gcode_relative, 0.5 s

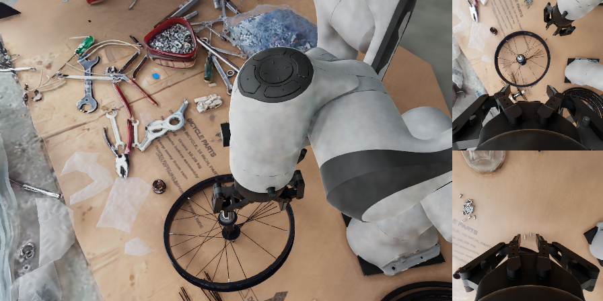R 214 17 84, -3 -1 -100, -82 57 2, 36. L 328 231 299, -2 -2 -100, -100 -2 2, 85. Camera 418 468 861, -9 -54 -84, -99 15 0

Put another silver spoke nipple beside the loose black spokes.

T1 G91 G1 X1.3 Y-0.2 Z-0.4 A-0.2 B-0.1 C0.0 S69.9
